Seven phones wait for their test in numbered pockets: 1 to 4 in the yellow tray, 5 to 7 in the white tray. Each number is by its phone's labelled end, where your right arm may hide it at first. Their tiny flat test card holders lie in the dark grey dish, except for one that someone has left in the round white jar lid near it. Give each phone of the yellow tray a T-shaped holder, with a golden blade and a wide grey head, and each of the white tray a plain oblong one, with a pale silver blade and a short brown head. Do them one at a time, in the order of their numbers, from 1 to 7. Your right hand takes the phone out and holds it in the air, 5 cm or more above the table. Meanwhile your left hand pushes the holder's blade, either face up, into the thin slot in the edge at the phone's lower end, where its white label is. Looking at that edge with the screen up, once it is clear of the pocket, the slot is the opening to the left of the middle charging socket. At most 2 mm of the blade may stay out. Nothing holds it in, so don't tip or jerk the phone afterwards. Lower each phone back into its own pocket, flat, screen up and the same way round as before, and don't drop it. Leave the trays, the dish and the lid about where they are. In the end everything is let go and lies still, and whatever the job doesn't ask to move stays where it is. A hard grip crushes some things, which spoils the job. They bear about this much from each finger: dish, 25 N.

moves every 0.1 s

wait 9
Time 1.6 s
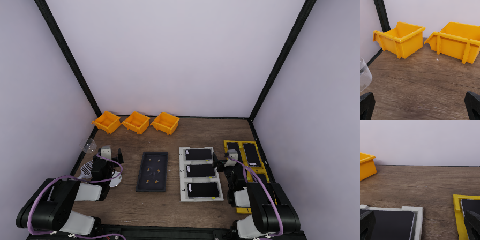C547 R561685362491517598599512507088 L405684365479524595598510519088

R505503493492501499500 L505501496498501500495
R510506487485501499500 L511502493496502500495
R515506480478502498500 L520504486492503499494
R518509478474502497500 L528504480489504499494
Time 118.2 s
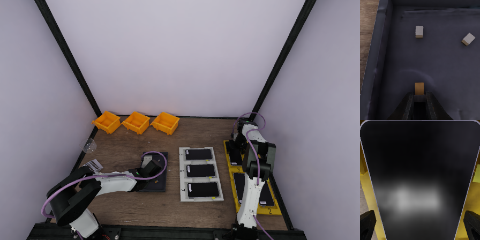C547 R590711377506600495599494489087 L457711350493580560600505504011

R500504504
R501502504
R501499505
R501499505
R501498505
R501498505
R501499505
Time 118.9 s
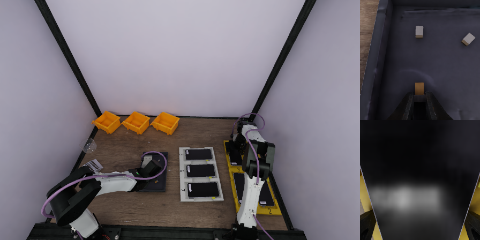C547 R590712377506600494599494489087 L457711350493580560600505504011

R501499504
R500499503
R500499502
hold
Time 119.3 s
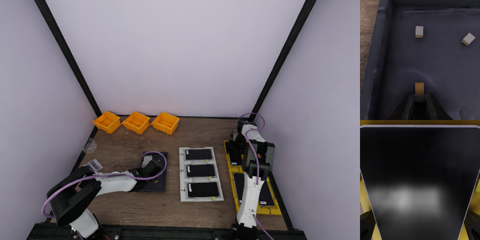C547 R591712378506600495599494489087 L457711350493580560600505504011

hold
hold
hold
R500499500500500500460 L500498500501500500500
R500499500500500500460 L501496501
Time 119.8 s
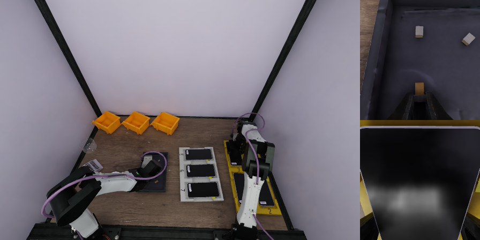C547 R591712378506600495599494489076 L457711350493580560600505504011

R500494500500500500460 L501492502503500498500
R500489500500500500460 L502487503504500497500
R500476500500500500460 L502481502503505497500
R499463500 L502475502503510498500
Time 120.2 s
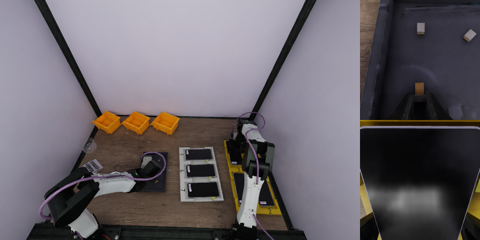C547 R591710379506600496599494489076 L456711348495581559600505502011

R489457495500503500490 L505469503503515499500
R479458490499506500490 L509463506505517498500
R465467483498509500490 L516462510507518496500
R454467482500512500490 L519464511508517496500
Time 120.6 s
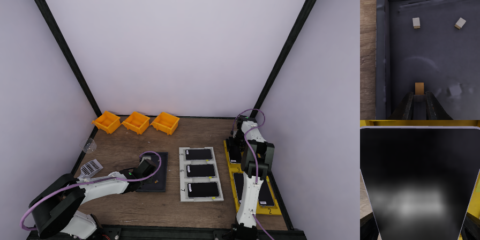C547 R587705378505600493599494485076 L455706346502583555599506487011

R448467483502513499490 L519467510507516496500
R448469481503515499490 L520469509507515497500
R452473482503517499490 L521468510508514496500
R455477482503518499490 L524466511509514495500
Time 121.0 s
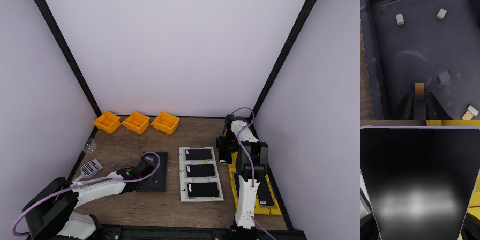C547 R573701374505600492597493477076 L457705343507585552596507474011

R455479483503518500490 L526465512510514494500
R454479483503518500490 L528463512510514494500
R453478484504518500490 L530461512510514493500
R452478484504518500490 L530460513511514493500
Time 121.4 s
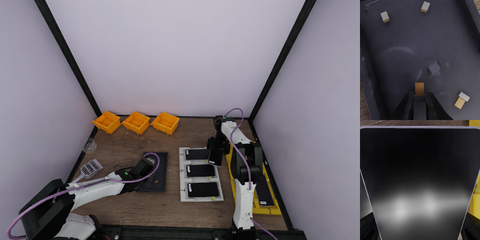C547 R557699370506599490592491463076 L459705341513587548592507462011

R452478483504518500490 L532457514511515492500
R454479483504518500490 L535455516512515491500
R454480482503518500490 L536453516512515491500
R455480481503519501490 L537452516512515491500
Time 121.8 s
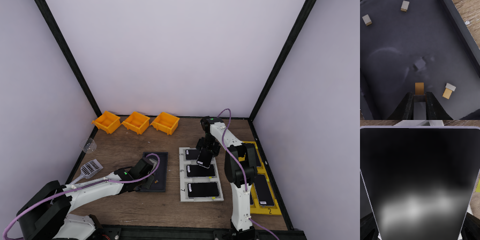C547 R541698366506599491587491451076 L463703339519588544587506451011

R456479481503519501490 L537452515512515491500
R455478482503519501490 L536453515512516491500
R455477483503519501490 L536453514512516491500
R456475484504518501490 L535453514512515491500
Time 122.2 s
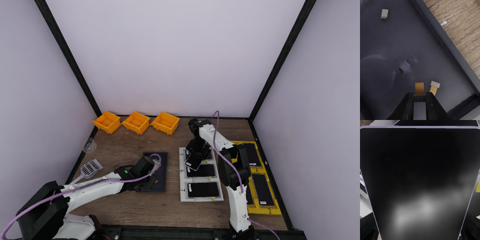C547 R527697362505599491579491440076 L467701338524589540580505440011

R458475486503517501490 L536453516512515490500
R464479486502516501490 L536454517512515490500
R471483487501514500490 L534455519512513490500
R480489488500512499490 L531458519512511490500
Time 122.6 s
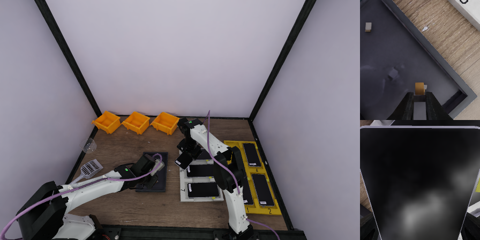C547 R516693360502600494573495432076 L470698337529588536573504432011

R485493488499510499490 L530461521512508491500
R488495490498508499490 L529463522511505491500
R489494491499507499490 L528464524511503492500
R489493492499506499490 L528464524511502491500
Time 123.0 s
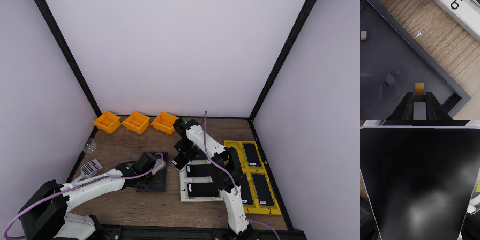C547 R511692359502600494568494427076 L473697337532588535570503428011

R490493491499505499490 L527465523512502491500
R492493492499504499490 L526466522512502491500
R493494492499504499490 L526466523512502491500
R493494492499504499490 L527465525512501491500
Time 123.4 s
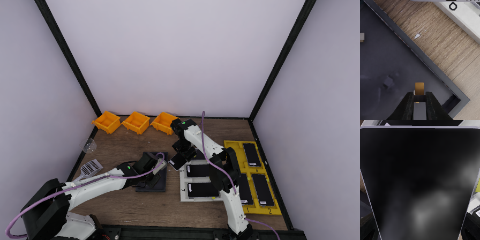C547 R508692358502600493565494424076 L474697338531589534569503428011

R494494492499503499490 L527464526512501491500
R495494492 L526464525512501491500
R497495493 L524464523512501491500
R499495494 L523465521512501491500
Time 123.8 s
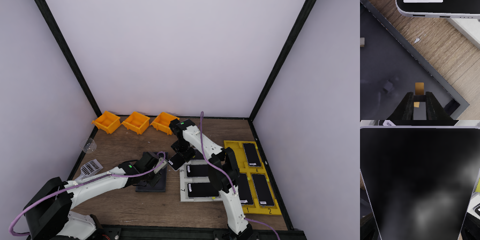C547 R507692358502600493564494423076 L475697339532588534569503428011

R499495494 L522465521512501491500
R499495494 L522465521512501491500
R499495495 L520468520511501491500
R500495497 L516474517510501493500
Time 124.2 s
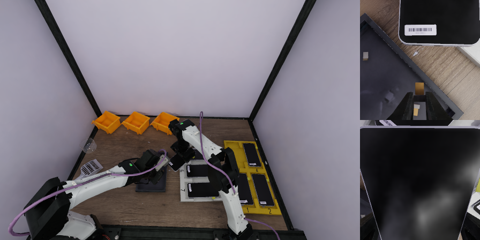C547 R506691356502600492563492423076 L479692341536585538568504427011

R500496498 L510483511507500495500
R501497500 L506490506504500497500
R501497500 L502494504503500498500
R501497500 L500496503
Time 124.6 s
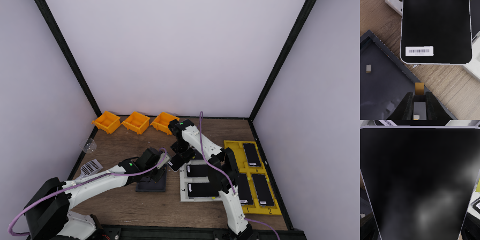C547 R506691356503600492563492423076 L481689343539582541568504427011

R500497500 L499497502
R500497500 L498499500
R500497500 L498500500
R500497500 L498501499
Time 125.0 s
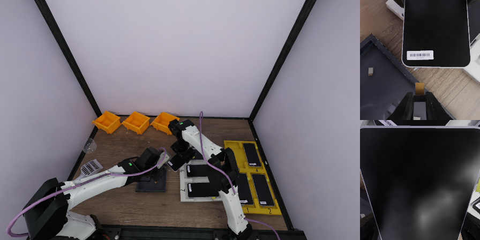C547 R506691356503600492563492423076 L481688344540581542568505427011

R500498500 L498502499
R500498500 L498503499
R501498500 L498503499
R501498500 L499502499
R500498500 L499502498
R500498500 L499502498
R500498500 L499502499
L499502499
L499502498
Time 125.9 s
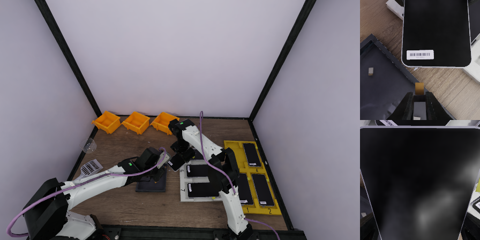C547 R506690356502600492563493423076 L481688344540581542568505427011

L499502498
L499502499
L499502499
L499502499
L499502499500501500490
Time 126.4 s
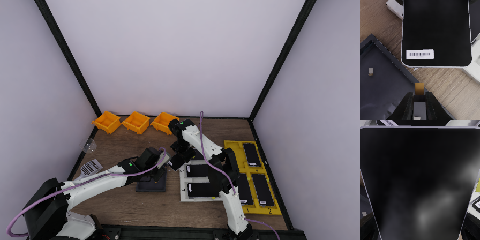C547 R506690356502600493563493423076 L481688344540581542568505427011

L499502499501501499490
L500502500502502498490
L501502500503503496490
L502501502504504495490
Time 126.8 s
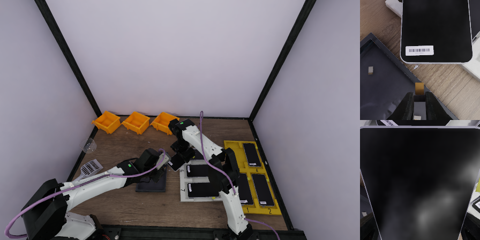C547 R506690356502600493563493423076 L481689343541581543567506426011

L503500503504504494490
L503498505504504494490
L504497505504504494490
L504497504504504494490
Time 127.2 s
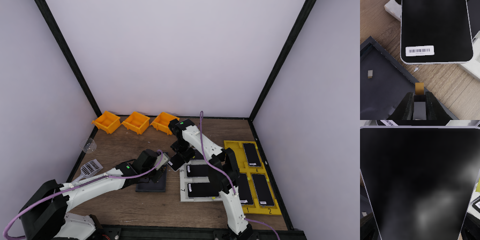C547 R506690356502600493563493423076 L481689344545578544565506424011

L504497503504503494490
L504498503503503495490
L504497503503502495490
L503497503502502496490
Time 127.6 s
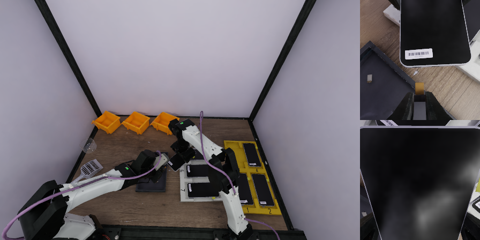C547 R506690356502600493563493423076 L481689344548576545564506423011

L502498502501501497490
L502499502
L502499502
hold
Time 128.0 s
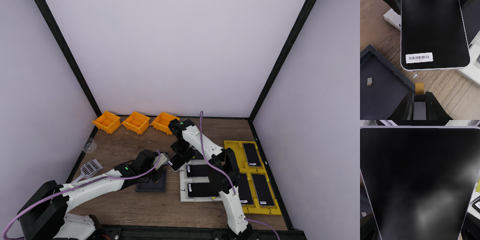C547 R506690356502600492563493423076 L482688344550574545563505423011

hold
hold
L499502499
L499502499
hold
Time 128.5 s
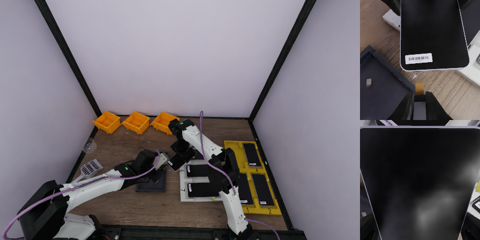C547 R506690356502600492563493423076 L482688344550574545563505423011

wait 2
L500500501
L501500502
L502500503499499501490
L503500503
L504500504498498501490
L506499505498497502490
L507498506498497502490
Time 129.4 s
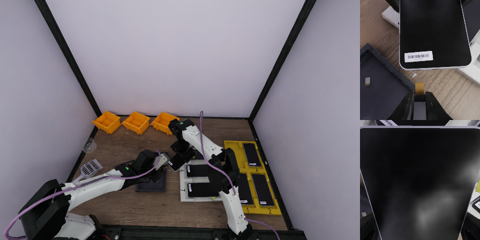C547 R506690356502600492563493423076 L482689344549575545563504422011

L508495507499496501490
L506494508499496501490
L505495506499497501490
L505495504
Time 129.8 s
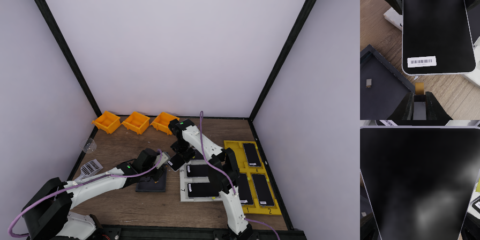C547 R506690356502600492563493423076 L483689346548575545564504423011

L504495503
L504495503
L504495503
L504495503
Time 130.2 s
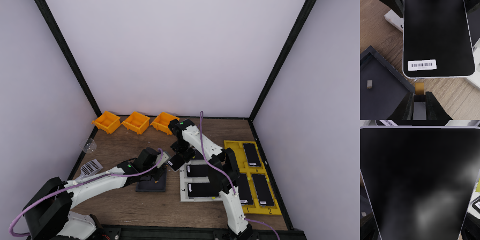C547 R506690356502600492563493423076 L483688346548575545565504424011

L502498501
hold
L499502500
hold
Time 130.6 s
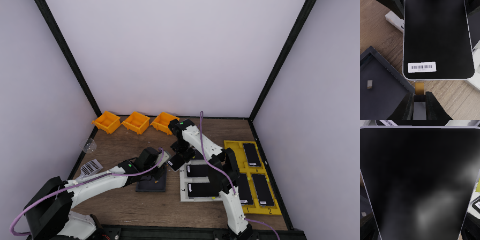C547 R506690356502600492563493423076 L483688346547576545566504425011

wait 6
R498500499
R496500498500499500490
R496500497
R495500497
R496500498
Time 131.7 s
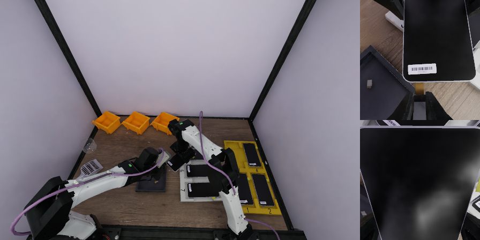C547 R506690356502600492564493423076 L483688346546576545566504425011

R497500498
R498500499
R498500499
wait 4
L502499502
L504499503
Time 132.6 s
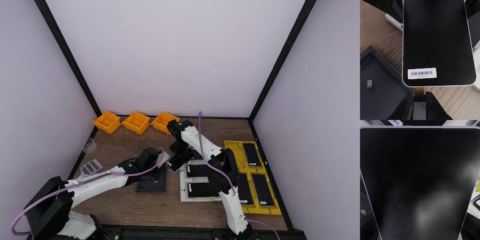C547 R505690355502600492564493423076 L483688347547576545566504425011

L505499505
L505499505
L505499505
L505499504
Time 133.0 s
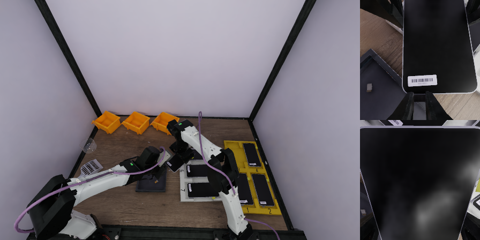C547 R505690355503600493564493423076 L485688348547576545566504425011

L504499503
L504498503
L503498502
L503498502
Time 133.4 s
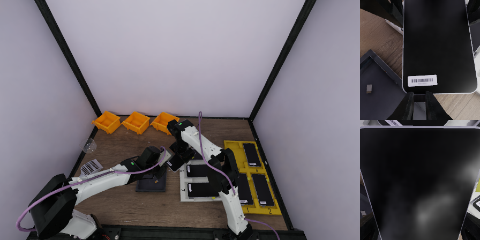C547 R505690355503600493564493423076 L485688348546577545566504425011

L503498502
L503498502
L503498502
L502498501
L502498501
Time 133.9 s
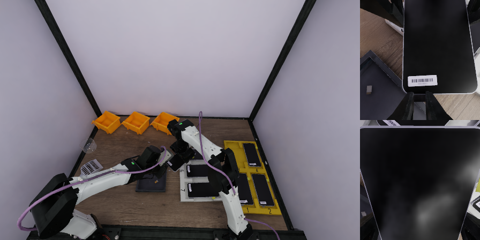C547 R505690356503600493563493423076 L485688349546577545566504425011

R498500499 L502498500
R498500499 L501498501
L501498501
L501498501
L501498501
L501498501
L501498501
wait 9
L501499500501500499514
L501499501501500499512
L501499501501500499511
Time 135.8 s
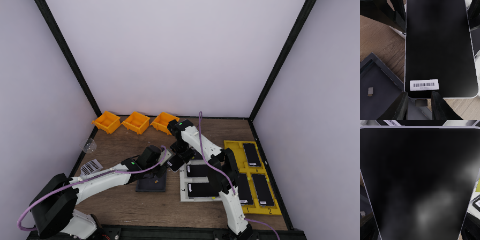C547 R505690355502600492563492423076 L486687349547575546566505425022

L499502499
R503498503 L497506496
R508499507503500497490 L494510493496500503500
R509499508503501497490 L493510491496500503500
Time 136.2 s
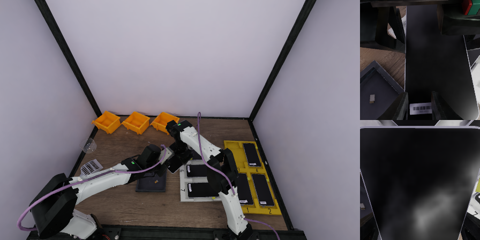C547 R503691353500600490565492424076 L487685351549573548566505425022

R508499507503501498490 L491510490496500503500
R507499506503500498490 L489510488496500503500
R506499505502500498490 L487510486496500503500
R505499505 L485510484496500503500
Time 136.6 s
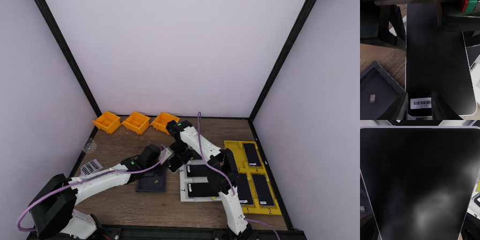C547 R504690354502600491565492424076 L487685350549573548566505425022

R503499503 L485511485496500503500
R502499502 L485513485495500504500
L486514486495500504500
L486515486495500504500
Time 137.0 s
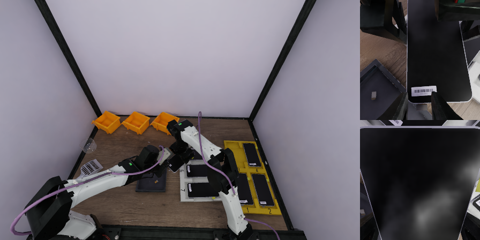C547 R505691355503600492564492424076 L486684349549572549566505425022

L487515487495500504500
L488515488495500504500
L489514489495500504500
L489514489495500504500
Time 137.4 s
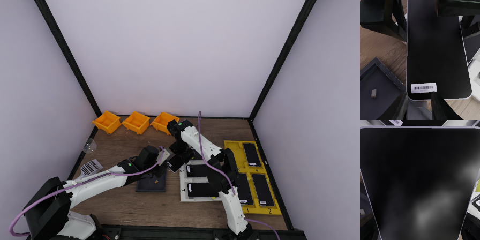C547 R505691355503600492565492424076 L485684348549572548566505425022

L489514489495500504500
L490513491496500503500
L493509494497500502500
L497504497
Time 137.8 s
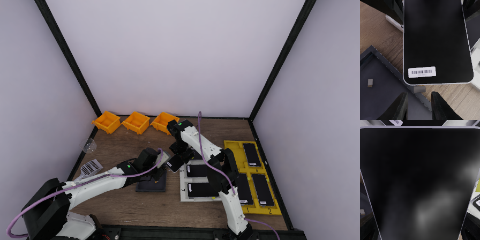C547 R505691355503600492565492424076 L483688346547576545566504425022

hold
hold
L501498501
L501498501
L501498501
L501498501
L500499502
L501499502
L501499501
hold
hold
L500499502
L500499502
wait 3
R512501504501497500490 L497500497497501504500
R524502507501494500490 L493501493494502508500
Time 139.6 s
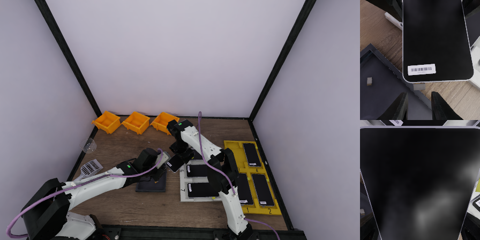C547 R505691355503600492565492424076 L483688345547576545565504425022

R538504510501491499490 L491503491492502511500
R548504512501489499490 L491502491491503512500
R549503513501486500490 L491505491491503513500
R535501509502487500490 L491508492492502511500
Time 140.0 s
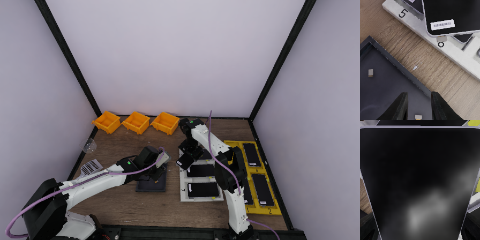C547 R519692359503600491570492429076 L481687343541582539564505423022

R533502508502486500490 L491513492491502512500
R533504507501485499490 L491515493491502512500
R540505508501484499490 L492514494491503513500
R535504507501487499490 L493511496493502511500
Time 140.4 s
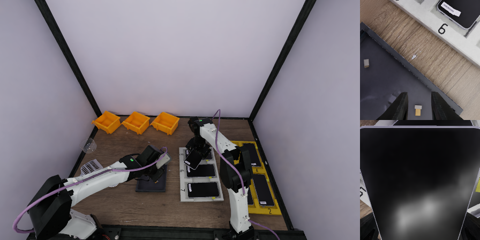C547 R530693362503600492578493437076 L480690342535588532562504422022

R539504508501487499490 L492511495493502512500
R538504508502486499490 L491512495492502512500
R542504509502484499490 L491514496491502513500
R535504507501487499490 L492512497493502512500
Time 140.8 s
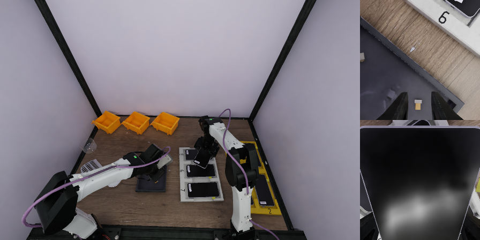C547 R542694365503600493584493445076 L479693341529592526560504420022

R537504508501487499490 L491513495492502512500
R537505508501486498490 L491513495492503513500
R541506509501484498490 L490513496492503513500
R535507507501487498490 L491512496493502512500
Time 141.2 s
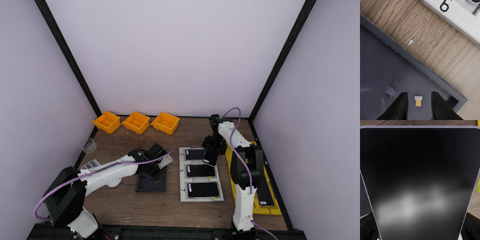C547 R553694368504600495589495454076 L478696341523595520559503419022

R537508508500487498490 L489513495493502513500
R538510509500486498490 L489512495492502513500
R542512511500484498490 L489513496492503514500
R536512511499487498490 L490511496493502512500
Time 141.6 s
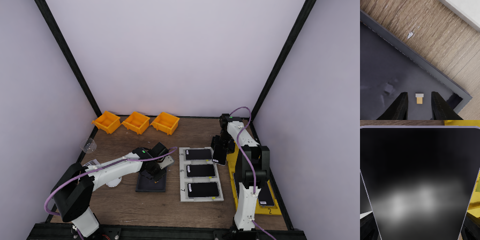C547 R565694370504600497593495463076 L478699341516598515557503418022

R537513514499486498490 L488512494492502513500
R536515515499485498490 L488513493492502513500
R541515514499484498490 L488514494491502513500
R535515510498487498490 L489513493493502512500
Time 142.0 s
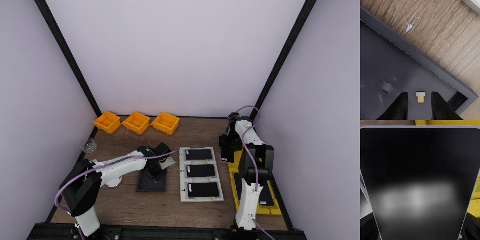C547 R577696375505600499596495474076 L476702340509599509556503417022

R536515509498488498490 L488513492493502511500
R531515509498487498490 L489511493494502509500
R529516508498487499490 L491511494495502509500
R524515505497490499490 L492510495495502508500
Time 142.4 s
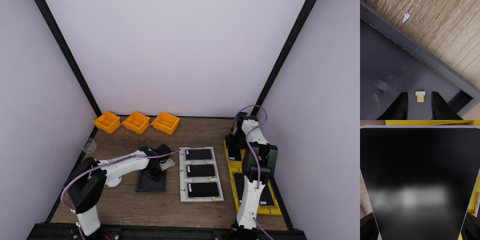C547 R586697378506600501598495483076 L475705339505600506556502417022

R517520502497493499490 L492508495496501507500
R509523501497495499490 L493506495496501507500
R504524501497496500490 L493505496497501506500
R503526501497497500490 L493506496496501506500
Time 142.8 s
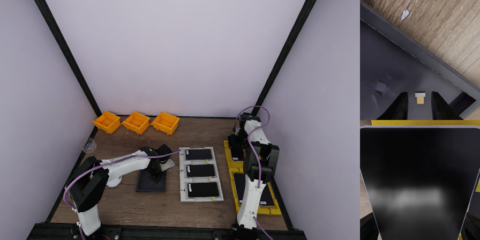C547 R590699379506600501599494487076 L475706339504600505556502417022

R504528500497498500490 L493506495496501506500
R503526499497498500490 L493505495497501506500
R503526497497499500490 L493504496497501506500
R503527496496500500490 L493503496497501506500
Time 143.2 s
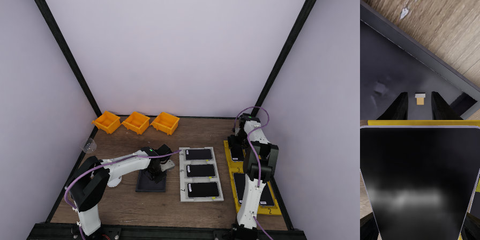C547 R590701380506600502599494489076 L475707339503600504556502417022

R502529495496500500490 L493503496497501506500
R502527496496500500490 L493503496497501506500
R502525496496500500490 L494503496497501505500
R502522496496500500490 L495502497498501504500
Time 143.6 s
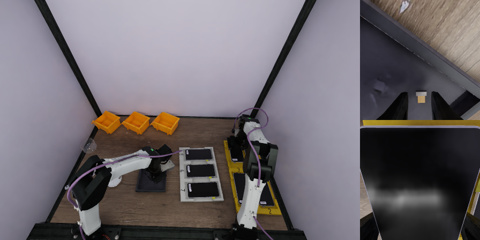C547 R590703380506600502599494489076 L474708338499600502555502417022

R502520496496500500490 L497500498
R502519495496500500490
R502519495496500500490
R501518495496500500490
